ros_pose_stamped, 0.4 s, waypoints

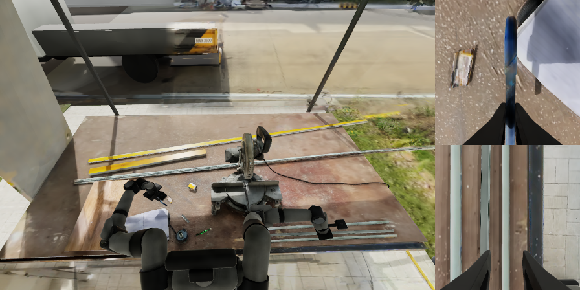R 194 -619 111, -1 -48 -88, -100 2 0, 25. L 460 312 88, -14 -16 -98, -80 60 1, 8. Camera -119 -39 1187, 68 -3 -73, -6 -100 -1
right_pose: {position: {x: 0.1943, y: -0.6193, z: 0.1109}, orientation: {x: 0.678, y: -0.692, z: 0.170, w: 0.178}}
right_gripper: {position: 0.0254}
left_pose: {position: {x: 0.4597, y: 0.3123, z: 0.0880}, orientation: {x: 0.447, y: -0.888, z: 0.043, w: 0.098}}
left_gripper: {position: 0.0080}

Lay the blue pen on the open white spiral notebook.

right_gripper: {position: 0.0260}
left_pose: {position: {x: 0.3331, y: 0.3437, z: 0.0889}, orientation: {x: 0.222, y: -0.969, z: 0.023, w: 0.102}}
left_gripper: {position: 0.0013}
